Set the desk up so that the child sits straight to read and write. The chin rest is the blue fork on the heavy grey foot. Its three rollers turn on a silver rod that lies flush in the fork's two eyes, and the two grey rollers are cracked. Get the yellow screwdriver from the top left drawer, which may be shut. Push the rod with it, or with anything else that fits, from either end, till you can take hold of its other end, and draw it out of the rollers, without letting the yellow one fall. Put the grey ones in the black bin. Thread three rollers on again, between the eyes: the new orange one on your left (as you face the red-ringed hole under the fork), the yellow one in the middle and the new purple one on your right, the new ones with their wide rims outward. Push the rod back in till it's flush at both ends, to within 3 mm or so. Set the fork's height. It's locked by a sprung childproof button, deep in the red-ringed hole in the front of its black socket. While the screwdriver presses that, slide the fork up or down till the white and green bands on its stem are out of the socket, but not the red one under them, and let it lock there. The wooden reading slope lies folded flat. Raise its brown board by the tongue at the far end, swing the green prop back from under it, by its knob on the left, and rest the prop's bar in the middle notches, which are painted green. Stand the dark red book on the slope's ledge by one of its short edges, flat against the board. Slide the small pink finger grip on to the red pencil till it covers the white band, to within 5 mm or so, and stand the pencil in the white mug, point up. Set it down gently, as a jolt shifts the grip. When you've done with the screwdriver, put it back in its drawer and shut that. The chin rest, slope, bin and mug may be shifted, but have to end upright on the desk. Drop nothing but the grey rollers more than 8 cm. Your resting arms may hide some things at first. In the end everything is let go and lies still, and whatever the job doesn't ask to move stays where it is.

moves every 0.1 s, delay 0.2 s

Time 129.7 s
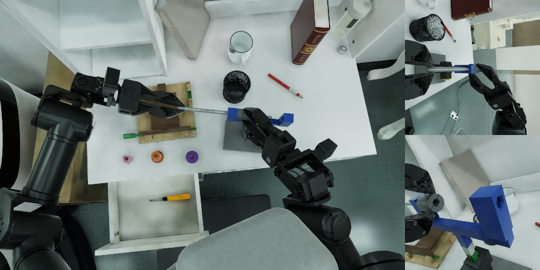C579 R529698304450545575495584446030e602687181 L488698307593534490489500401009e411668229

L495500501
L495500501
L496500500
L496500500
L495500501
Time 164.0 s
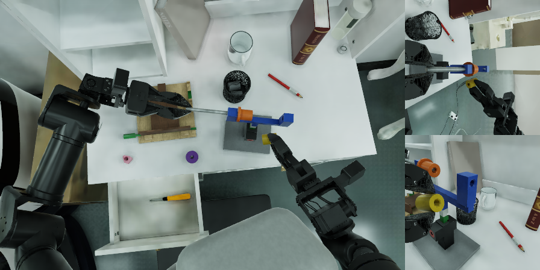C579 R548704289461548579527588460030e606670158 L493698306593534490489500401009e412668229

R494470504494509514490
R492474509494508515490e489517513
R491480515495507514490e493522522
R489493517498503508490
R491503516
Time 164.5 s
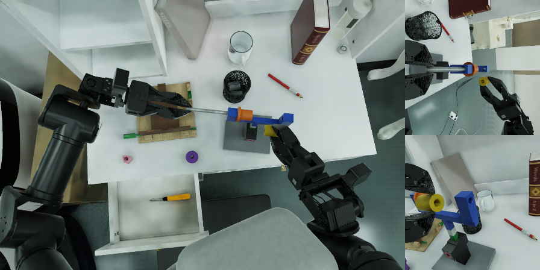C579 R546692293462549578497584446030e599676160 L493698306593534490489500401009e412668229

R495509513e508509519
R498505508e514504514
R496504506
R497505506
R498505506
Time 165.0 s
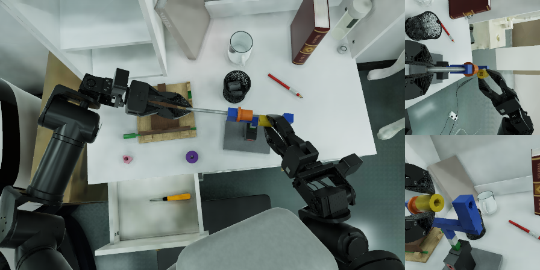C579 R543694299461548579495584446030e600682168 L493698306593534490489500401009e412668229

R498504505e507503510
R498503505e509502510
R497503504
R498503504
R498503504
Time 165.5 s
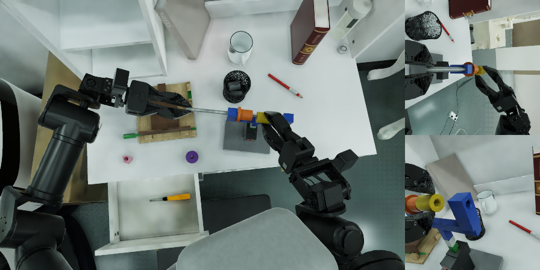C579 R542697301461547579495584447030e601683172 L493698306593534490489500401009e412668229

R499502502
hold
Re504500503
Re504500503
hold
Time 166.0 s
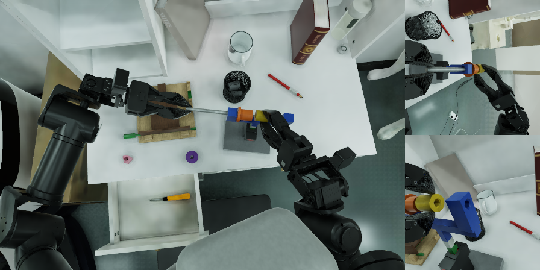C579 R542697302461547579495584447030e601684173 L493698306593534490489500401009e412668229

hold
hold
R494499501
R490500502
R491501501
R497501500
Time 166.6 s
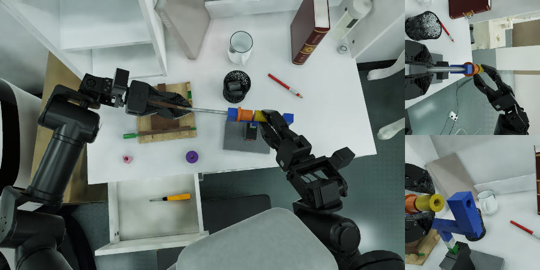C579 R540697302461547579495584447030e602684174 L493698306593534490489500401009e412668229

Re504500503
Re506499504 L504500500
L507500499
L508500499
L507500499
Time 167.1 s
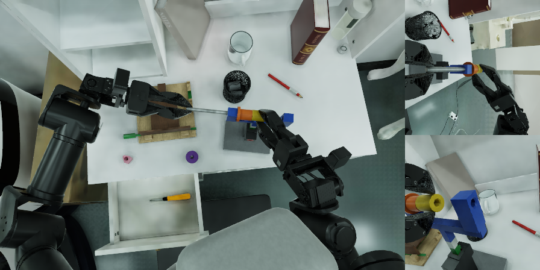C579 R539698303461548579495584446030e602685175 L494698306594534490489500401009e412668229

L508500499
L507499499
L506500499
L505500499
L505500499
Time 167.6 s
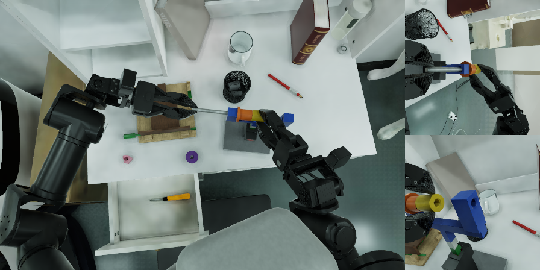C579 R539698303461548579495584446030e602685175 L498698306593534490489500401009e413669229

L505500499
L505500500
Re505499503 L505500500
Re505499503 L504500499
L504500499
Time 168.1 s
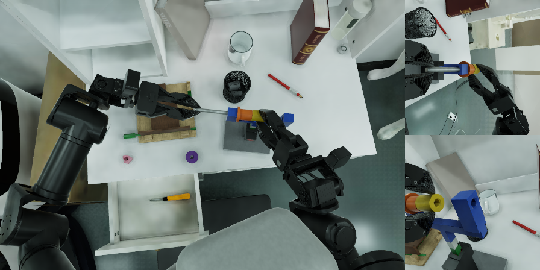C579 R539698303461548579494584446030e602685176 L500698306594534490489500401009e413670230

L504500500
L504500500
L504500500
L504500499
L505500499
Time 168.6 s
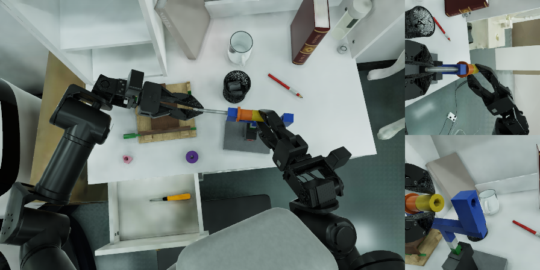C579 R539698302461548579495584446030e603685176 L502698305594534490489500401009e414670230

L503500500
L502500500
hold
hold
hold
